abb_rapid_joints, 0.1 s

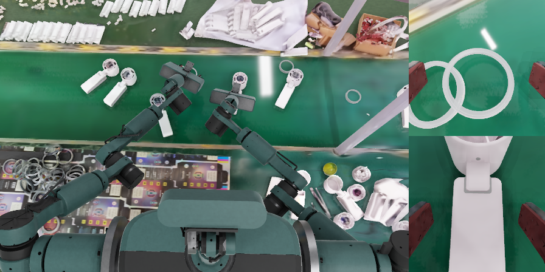R joints 151 -125 55 26 -21 -71 -114, 599 -90 33, 56 -14 -81, -23 -97 1, 63. L joints -136 -115 121 -32 21 40 -23, 705 88 26, 66 -19 -73, -43 -89 -15, 76. Camera -13 7 1197, 36 1 -93, 3 -100 0
T_ROB_R: MoveAbsJ [150.6,-125.1,55.1,25.9,-20.8,-71.2,-113.9], vmax, fine, tool0;
T_ROB_R: g_MoveTo 63.0;
T_ROB_L: MoveAbsJ [-135.9,-115.5,121.1,-32.1,20.8,39.8,-22.6], vmax, fine, tool0;
T_ROB_L: g_MoveTo 76.3;

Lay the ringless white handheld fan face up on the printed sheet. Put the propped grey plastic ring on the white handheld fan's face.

T_ROB_R: MoveAbsJ [150.4,-125.2,54.7,24.8,-21.3,-70.1,-112.9], vmax, fine, tool0;
T_ROB_R: g_MoveTo 61.4;
T_ROB_L: MoveAbsJ [-136.3,-115.5,121.1,-30.3,21.2,38.3,-23.3], vmax, fine, tool0;
T_ROB_L: g_MoveTo 75.8;
